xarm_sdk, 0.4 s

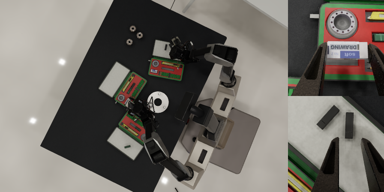R 367 -352 65, 50 -35 -79, -57 -82 0, 25. L 483 83 62, 80 -11 -60, -12 -99 2, 42. Camera 377 77 1464, 2 -5 -100, -90 -43 0
right.set_servo_cartesian([367.4, -351.6, 64.9, -179.9, -37.8, -34.9])
right.set_gripper_position(222)
left.set_servo_cartesian([482.5, 82.9, 62.3, 178.1, -53.4, -5.5])
left.set_gripper_position(369)

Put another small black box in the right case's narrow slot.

right.set_servo_cartesian([369.5, -355.7, 54.4, -180.0, -38.0, -36.0])
right.set_gripper_position(215)
left.set_servo_cartesian([481.9, 84.1, 44.5, 179.2, -52.5, -6.6])
left.set_gripper_position(0)
